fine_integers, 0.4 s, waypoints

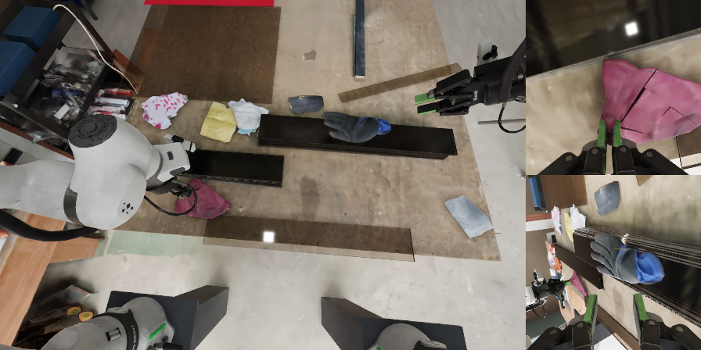R 594 -354 181, 6 81 -58, -5 -58 -82, 42. L 349 278 51, 0 0 -100, -25 -97 0, 9. Camera 188 0 675, 35 7 -93, 8 -100 -4
59374,-35443,18092,-21872,871,-407,4167,34895,27770,5096,31128,-4027,-19,892

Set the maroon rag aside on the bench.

59384,-35429,18094,-21844,759,-447,4123,35017,28984,3674,31153,-4063,5,45
